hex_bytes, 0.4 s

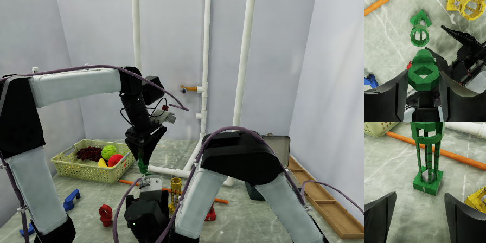R -112 473 501, -24 9 97, 97 3 24, 64. L -121 316 539, 20 96 18, 74 -3 -68, 38. Camera 520, 0 35 94, 100 0 0

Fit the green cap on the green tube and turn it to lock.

8008008008047FC7FE4757F07F382A83A7E8786FFF
